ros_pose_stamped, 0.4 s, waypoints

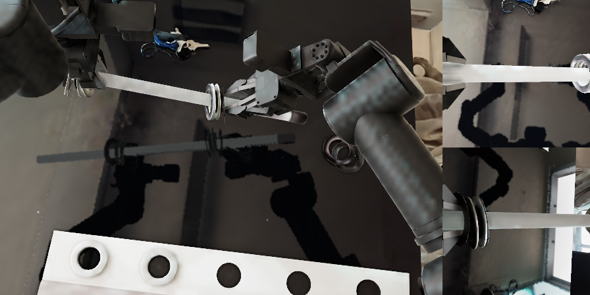R 509 18 109, -6 70 -71, 100 9 0, 22. L 488 247 190, 1 -9 -100, -100 -9 0, 21. Camera 144 27 857, 35 0 -94, 11 -99 4
right_pose: {position: {x: 0.5092, y: 0.0178, z: 0.1094}, orientation: {x: -0.625, y: -0.682, z: -0.258, w: 0.279}}
right_gripper: {position: 0.0221}
left_pose: {position: {x: 0.4883, y: 0.2469, z: 0.1900}, orientation: {x: 0.738, y: -0.674, z: 0.034, w: 0.031}}
left_gripper: {position: 0.0214}

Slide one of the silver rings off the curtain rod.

right_pose: {position: {x: 0.5057, y: -0.0080, z: 0.1126}, orientation: {x: -0.638, y: -0.691, z: -0.233, w: 0.248}}
right_gripper: {position: 0.0000}
left_pose: {position: {x: 0.4842, y: 0.2265, z: 0.1713}, orientation: {x: 0.732, y: -0.675, z: 0.067, w: 0.060}}
left_gripper: {position: 0.0000}
